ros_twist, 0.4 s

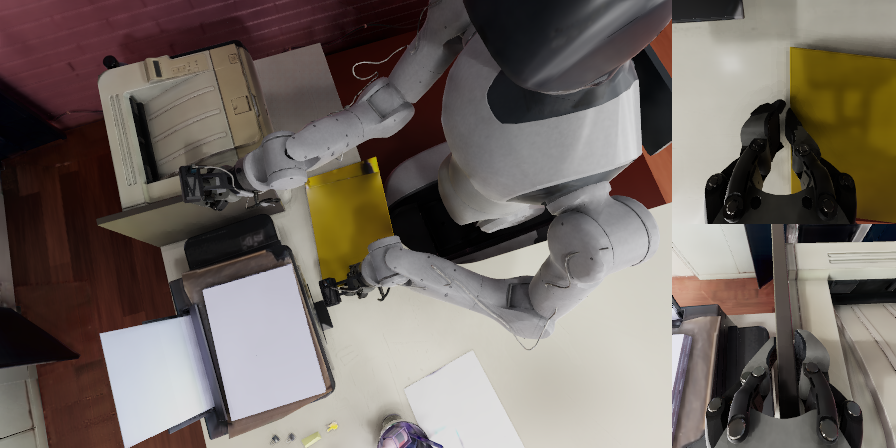R 639 -143 284, 87 -14 -48, -14 -99 4, 18. L 373 140 14, 38 2 -93, -5 -100 -4, 0. Camera 439 215 1193, -8 -21 -98, -94 35 0

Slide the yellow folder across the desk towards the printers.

right_twist: {linear: {x: 0.000, y: 0.000, z: 0.000}, angular: {x: 0.00, y: 0.00, z: 0.00}}
right_gripper: {position: 0.000}
left_twist: {linear: {x: -0.001, y: -0.063, z: 0.001}, angular: {x: 0.00, y: 0.00, z: 0.00}}
left_gripper: {position: 0.000}
